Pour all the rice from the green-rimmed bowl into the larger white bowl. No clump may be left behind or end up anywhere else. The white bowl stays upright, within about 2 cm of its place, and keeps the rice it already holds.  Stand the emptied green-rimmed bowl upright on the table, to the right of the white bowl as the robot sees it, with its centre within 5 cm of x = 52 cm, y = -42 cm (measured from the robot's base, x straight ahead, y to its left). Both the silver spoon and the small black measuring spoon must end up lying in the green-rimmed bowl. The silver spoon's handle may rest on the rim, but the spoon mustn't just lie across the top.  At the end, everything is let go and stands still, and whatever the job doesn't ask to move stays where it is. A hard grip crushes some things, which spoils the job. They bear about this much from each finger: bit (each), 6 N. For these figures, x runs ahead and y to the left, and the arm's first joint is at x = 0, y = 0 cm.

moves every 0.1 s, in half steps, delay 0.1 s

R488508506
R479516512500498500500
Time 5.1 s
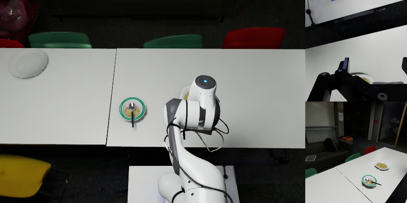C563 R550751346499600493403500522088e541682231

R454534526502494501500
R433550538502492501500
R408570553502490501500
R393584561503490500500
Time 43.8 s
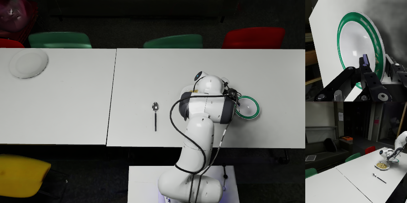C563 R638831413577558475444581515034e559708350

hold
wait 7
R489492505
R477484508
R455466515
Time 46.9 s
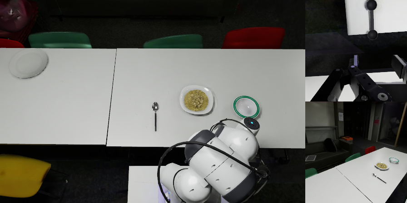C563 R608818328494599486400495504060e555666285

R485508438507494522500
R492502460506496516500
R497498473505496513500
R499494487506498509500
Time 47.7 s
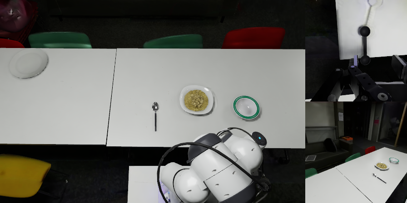C563 R605821316484598488401484500060e555666281

R504492501504500505500
R506492502
R506492502
R506494502
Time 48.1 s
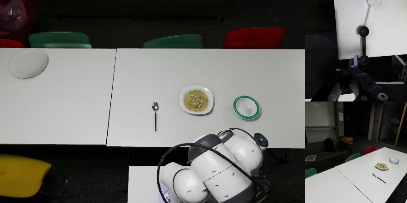C563 R605821316482598489402482500060e555666280

R506496502
hold
hold
hold
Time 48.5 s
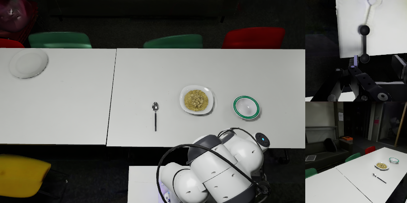C563 R605820317482598490402482500060e555666280

hold
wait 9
R503516492502500497472
R508528486503500495472
R510550480506498492476
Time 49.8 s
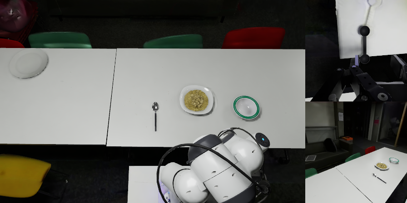C563 R606820316482598490402482500052e555666281

R507570476507498490485
R502570477505498493494
R498562482
R500546490
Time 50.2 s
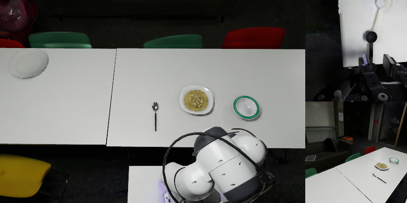C563 R606828313484598492401484500032e560667287

R500534497
R500522503
R503512507502498494500
R504506508502498494500
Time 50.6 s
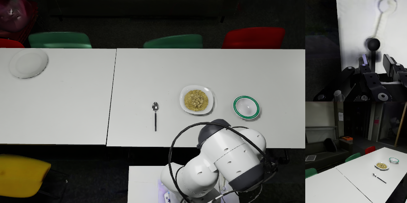C563 R606833311484598492401484500032e564669294

R503502510
R501502508
R501502508
R500502507
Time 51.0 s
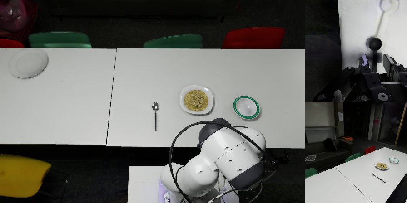C563 R606833312485599492401485500032e564669295

hold
R496502499500500500468
R497500498500500500468
R497500498500500500471
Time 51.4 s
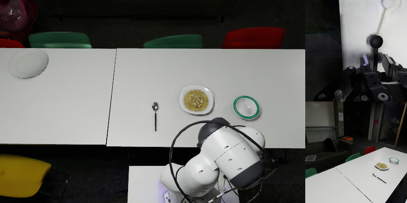C563 R606834313486599492401486499024e564669296

R498498499500500500480
R500498500500500500489
R500498500500500500494
R500498500500500500494
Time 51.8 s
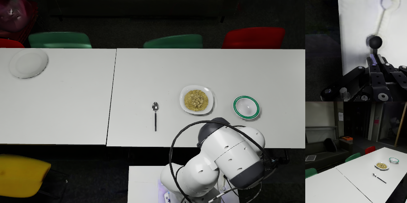C563 R606834312486599492401486499006e564669295

R500498500500500500494
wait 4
R502486501
R504474501
R505452503
R504434505
R501434508503506502494
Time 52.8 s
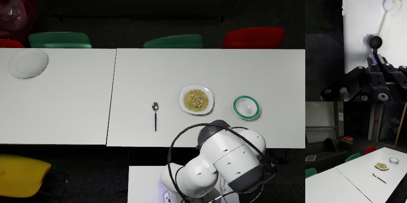C563 R607831312487599491401487496006e563668292

R503438507503506502494
R502456501502506501494
R501474496
R499486492
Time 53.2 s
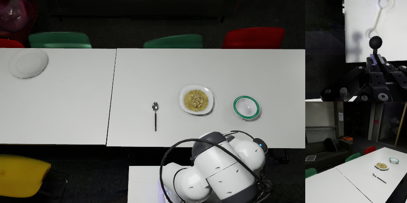C563 R608824314487599493401487496006e557666282

R497494490498504503494
R497496490498504503494
R497496490498504503494
R500496493
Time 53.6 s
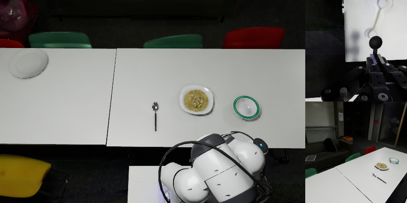C563 R608823314487599493401487497006e556666281

R501494496
R503496500
R503496500
hold
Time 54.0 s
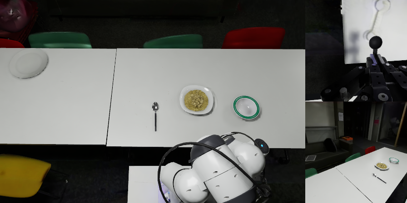C563 R607822313486599493401486498006e556666280

hold
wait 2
R510496514
R515492528
R525484557
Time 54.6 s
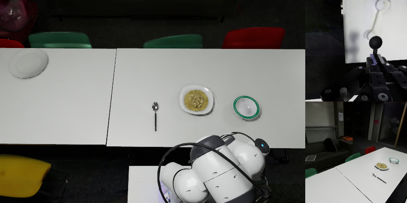C563 R608822313486599493401486498006e556666280

R531480584
R541476618
R552478638
R560482653
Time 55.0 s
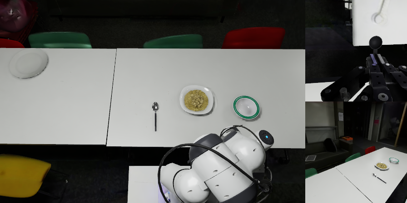C563 R614816324487599494401487498006e556666282

R565490660
R569500665493502503494
R570508668493502503494
R571516669
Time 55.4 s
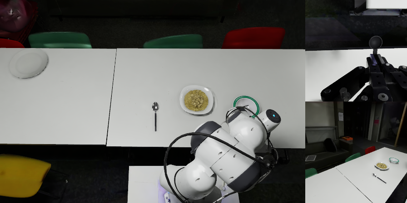C563 R623810346488599494401487498006e560669295

R572522672
R572528674
R571530676
R569534679
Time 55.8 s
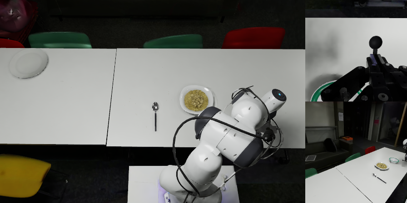C563 R634808369488599493401488499006e566675311

R569534682
R567546675
R564558671
R552588640
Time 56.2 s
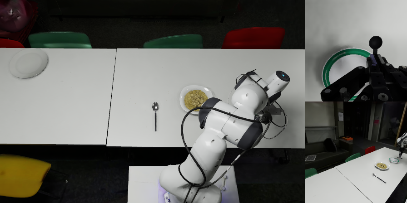C563 R644808392489599492401488499006e573687326

R539612614503500507494
R522624580503500507494
R508624557503500507494
R501606543504500505494
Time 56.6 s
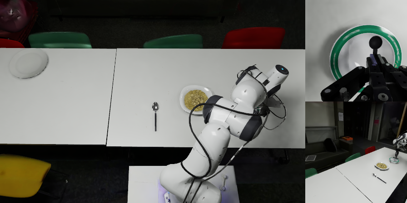C563 R651820404488599490401488499006e580700337

R498588538507500505494
R494568535508502503494
R493556534508502503494
R492546531508500503494
